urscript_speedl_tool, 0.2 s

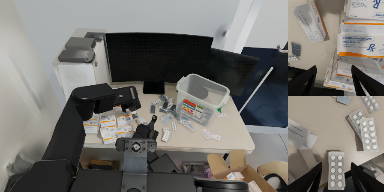R 52 892 606, 24 87 43, 88 0 -48, 52. L -69 805 733, -2 97 25, -95 5 -30, 64. Camera 945, 1 69 73, 100 -1 0

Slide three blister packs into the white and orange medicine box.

speedl(in_tool([-0.007, 0.001, 0.007, -0.01, -0.03, -0.01]), a=5) # right
rq_move(122) # right
speedl(in_tool([0.000, 0.000, 0.000, 0.00, 0.00, 0.00]), a=5) # left
rq_move(94) # left
